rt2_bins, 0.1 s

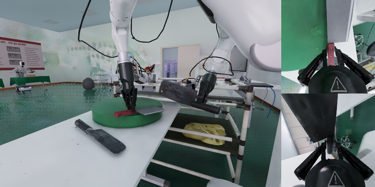R 17 89 144, 1 91 -41, -5 -41 -91, 31. L 319 208 97, -18 5 -98, -95 24 18, 29. Camera -98 709 306, 57 -80 -19, -82 -58 -2

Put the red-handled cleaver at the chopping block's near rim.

0 128 128 128 128 128 128 255 128 128 127 128 128 128 255
